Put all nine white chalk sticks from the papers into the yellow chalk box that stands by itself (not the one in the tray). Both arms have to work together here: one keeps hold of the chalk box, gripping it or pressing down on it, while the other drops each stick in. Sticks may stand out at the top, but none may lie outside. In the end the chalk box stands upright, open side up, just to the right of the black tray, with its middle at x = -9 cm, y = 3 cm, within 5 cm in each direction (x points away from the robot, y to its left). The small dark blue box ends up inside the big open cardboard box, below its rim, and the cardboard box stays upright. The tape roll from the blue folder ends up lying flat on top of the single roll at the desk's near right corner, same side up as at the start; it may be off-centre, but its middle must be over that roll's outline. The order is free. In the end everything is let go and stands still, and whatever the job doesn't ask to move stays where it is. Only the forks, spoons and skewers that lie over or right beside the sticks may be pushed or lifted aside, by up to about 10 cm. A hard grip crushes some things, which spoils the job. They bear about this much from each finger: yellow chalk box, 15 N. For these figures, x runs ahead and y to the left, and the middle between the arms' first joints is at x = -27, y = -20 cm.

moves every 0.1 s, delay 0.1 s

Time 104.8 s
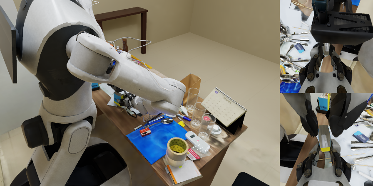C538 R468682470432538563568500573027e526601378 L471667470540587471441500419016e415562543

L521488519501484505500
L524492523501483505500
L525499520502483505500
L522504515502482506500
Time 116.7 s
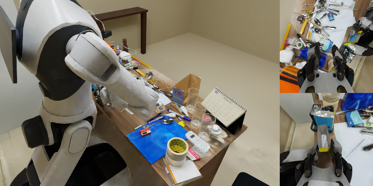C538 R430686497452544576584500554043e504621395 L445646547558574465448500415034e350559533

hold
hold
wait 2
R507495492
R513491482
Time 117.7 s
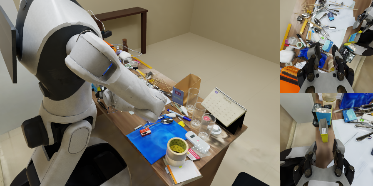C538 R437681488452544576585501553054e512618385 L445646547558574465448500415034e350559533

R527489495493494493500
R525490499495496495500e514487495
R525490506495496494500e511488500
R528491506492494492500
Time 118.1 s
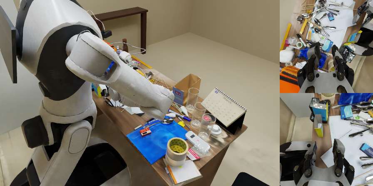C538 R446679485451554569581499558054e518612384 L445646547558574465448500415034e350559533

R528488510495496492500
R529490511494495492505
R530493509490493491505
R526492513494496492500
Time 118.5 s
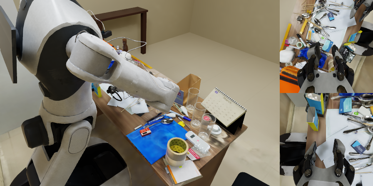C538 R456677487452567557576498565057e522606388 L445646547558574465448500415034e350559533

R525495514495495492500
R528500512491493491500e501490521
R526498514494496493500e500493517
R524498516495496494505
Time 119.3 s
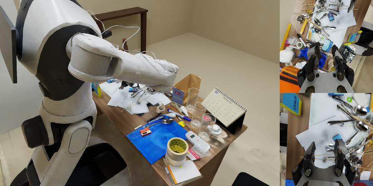C538 R478677497461586535564498576063e523596405 L445646547558574465448500415034e350559533

R520505514495497493500e489498522
R516505511495497495500e489500518
R508503508497498498500
R507502507498499498500
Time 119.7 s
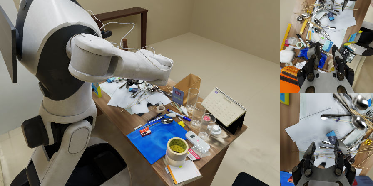C538 R485679501467591526560499580063e519595413 L445646547558574465448500415034e350559533

R507502506498498497500
R507502505497498497500
R506502504497498498500
R505501504
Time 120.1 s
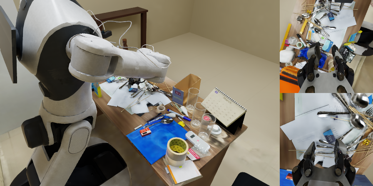C538 R488680503469593522558500581063e517594417 L445646547558574465448500415034e350559533

R505501504499499498500
R505502503
R504502503498498498500
R503501502e497493509
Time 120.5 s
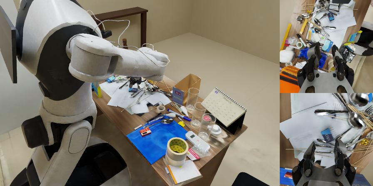C538 R490680504471594520557500582063e515593419 L445646547558574465448500415034e350559533

R500499502e499493506
R502500501
hold
hold
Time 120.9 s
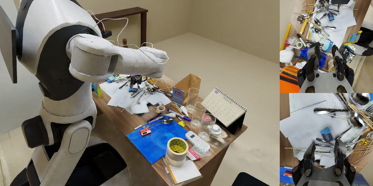C538 R491681505472594519557501582063e514592422 L445646547558574465448500415034e350559533

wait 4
R496506503500494500500
R492512506500488500500
R490517508500485500495
R490519508500484500495
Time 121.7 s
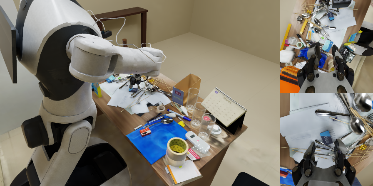C538 R489683507469594516546500589062e510592426 L445646547558574465448500415034e350559533

R493518505499490500500
R496516502499496500500
R501515499
R501516498
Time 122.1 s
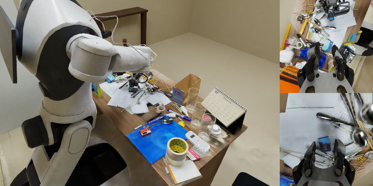C538 R486690509467594512534500594059e500594433 L445646547558574465448500415034e350559533

R500510498499500499492
R500505498499500499492
R500501499500500500484
R499501499500500500484
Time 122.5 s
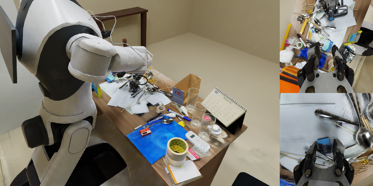C538 R487693509468594512534500594049e496595434 L445646547558574465448500415034e350559533

R500501499500500500484
R501500500500500500485
R501500500500500500488
R500500499500500500489
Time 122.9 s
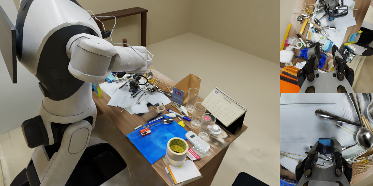C538 R487693509468594512534500594036e496595434 L445646547558574465448500415034e350559533

R499500499500500500492
hold
R493500502
R487499503
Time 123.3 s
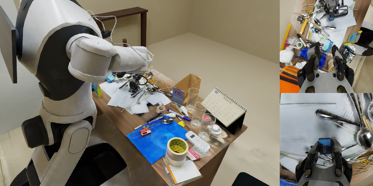C538 R486693508468594511534500594036e497595434 L445646547558574465448500415034e350559533

R482496503
R483494502
R491495502
R498489501
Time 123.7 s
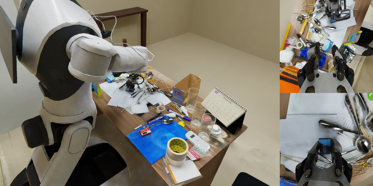C538 R481692509468594511534500594036e497595434 L445646547558574465448500415034e350559533

R500481501
R501485502e511487500
R501493501e503491502
R503500499
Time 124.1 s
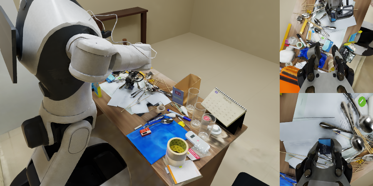C538 R480687510467594512535500594036e501591433 L445646547558574465448500415034e350559533

hold
hold
hold
hold
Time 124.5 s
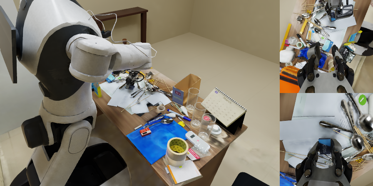C538 R481687510468594512534500594036e502590433 L445646547558574465448500415034e350559533

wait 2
R503488499
R505477499
R523472498501503497490
R537473495502506494490
R542477493503506494490
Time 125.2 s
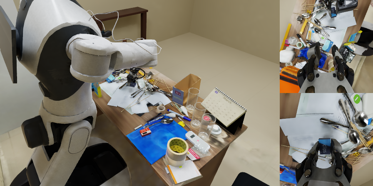C538 R486679508471595512537499593036e508585431 L445646547558574465448500415034e350559533

R537480494503505495490
R531484494502505495490
R531484494501505495490e515481490
R532484494501504496490e514481490
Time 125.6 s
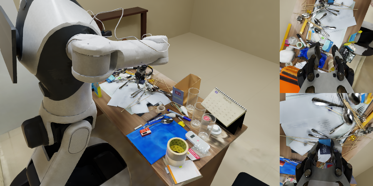C538 R500672505480596517543493590036e518579424 L445646547558574465448500415034e350559533

R534485494502504495490
R534486494502505495490
R533485493502505495490
R532486494502505495490
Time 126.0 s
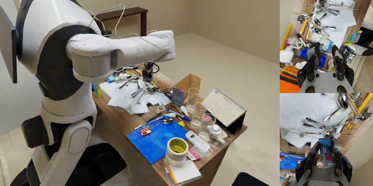C538 R512666503487597520548488587036e523573420 L445646547558574465448500415034e350559533

R533487493501505495490
R535487493501505495490
R534488494502505495490
R534490494502505495490
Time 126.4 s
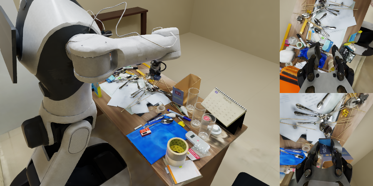C538 R525661500496597523553483583036e526569415 L445646547558574465448500415034e350559533

R535491492502505495490
R535491493501505495490
R535493493501505495490
R537494493502505494490
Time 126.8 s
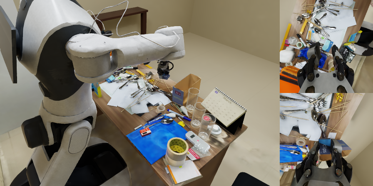C538 R538658498504597525557477579036e529567411 L445646547558574465448500415034e350559533

R536495492502505495490
R535496493502505495490
R537497493502505495490
R536498493501505495490
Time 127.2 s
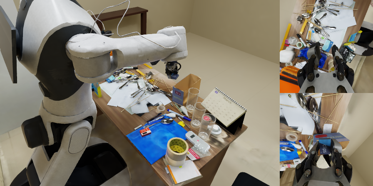C538 R552656495513595527560471575036e530566408 L445646547558574465448500415034e350559533

R534499493501505495490
R529501494501505496490
R525502493501504497490
R521502495501503497490
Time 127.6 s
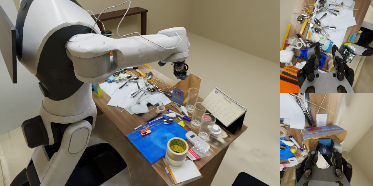C538 R563655493520594527562466571036e530566407 L445646547558574465448500415034e350559533

R515502496
R511502497501502499490
R510502497
R510502497500502499490
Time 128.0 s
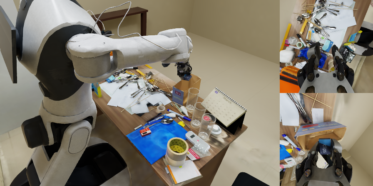C538 R570656492524593528563463568036e530567407 L445646547558574465448500415034e350559533

R509502497
R506501498500501499490
R506501498
R507501498
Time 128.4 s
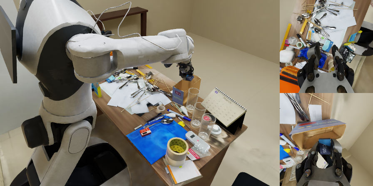C538 R573656491526593528564462567036e530568407 L445646547558574465448500415034e350559533

R507502498500501499490
R503502499
hold
hold
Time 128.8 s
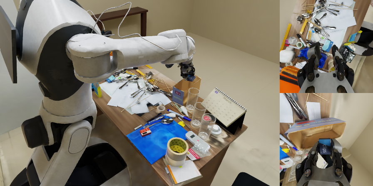C538 R575656490527592528564462566036e530568407 L445646547558574465448500415034e350559533

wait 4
R499509503500497500490
R498518505500494500490
R497527502500496500490
R498529499
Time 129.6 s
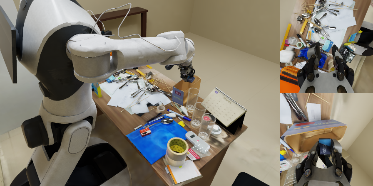C538 R575661492526592529561461569035e529571409 L445646547558574465448500415034e350559533

R499530499
R498531498
R498536496499500501491
R501534497499500501492
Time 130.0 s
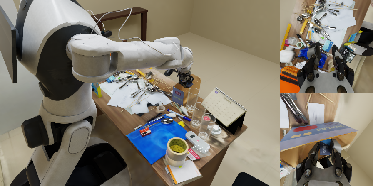C538 R575671492526592530560461569033e527577412 L445646547558574465448500415034e350559533

R501528498499500500494
R500522498499501500494
R500518499500501500494
R499517499500500500504
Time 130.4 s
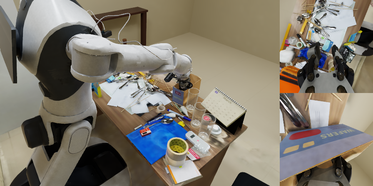C538 R575683491526592529561461569030e521586417 L445646547558574465448500415034e350559533

R499510499500500501517
R499504499500500501517
R500500499500500500512
hold
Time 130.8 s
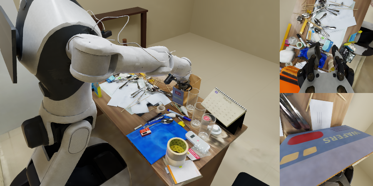C538 R575686491526592529561461569045e518589419 L445646547558574465448500415034e350559533

hold
hold
hold
R501487500
R500476501
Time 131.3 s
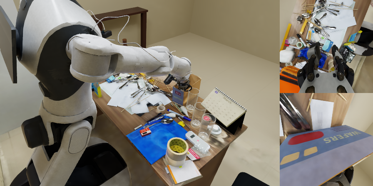C538 R575686491525592529561462569046e519588418 L445646547558574465448500415034e350559533

R501461503501500500505
R499454503501500500505
R499450503500499500506
R498450503e514477482
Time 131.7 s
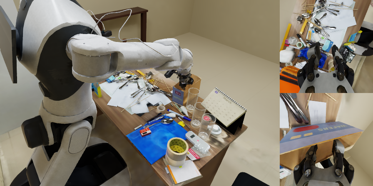C538 R575671491526592528561462569051e527577411 L445646547558574465448500415034e350559533

R498454499502501501500e514481477
R497458495504503503500
R495466484505506507505
R494471476507509511505
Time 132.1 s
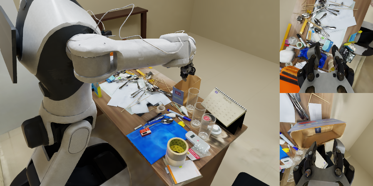C538 R574654489523593530565462566054e532569402 L445646547558574465448500415034e350559533

R496478473507510511505
R496481476507509509500
R497489487504505505500
R499496496
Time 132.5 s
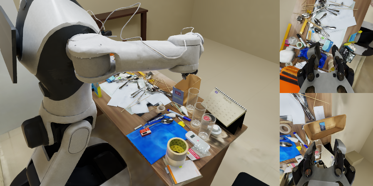C538 R572646479514592536577467554060e536565388 L445646547558574465448500415034e350559533

R498499501
hold
hold
hold
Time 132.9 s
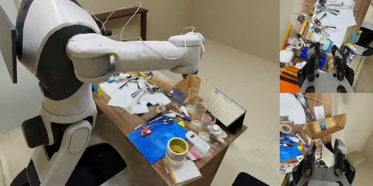C538 R571646479514592536578467553060e536565387 L445646547558574465448500415034e350559533

hold
hold
hold
hold
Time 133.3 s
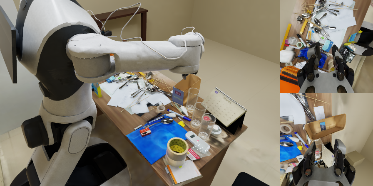C538 R571646479514592536578467553060e536565387 L445646547558574465448500415034e350559533

hold
hold
hold
hold
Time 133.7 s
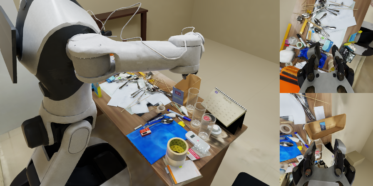C538 R571646479514592536578467553060e536565387 L445646547558574465448500415034e350559533

hold
hold
hold
hold
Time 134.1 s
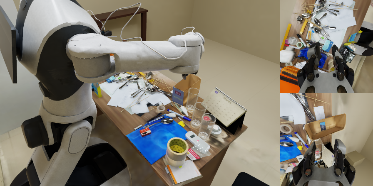C538 R571646479514592536578467553060e536565387 L445646547558574465448500415034e350559533

done
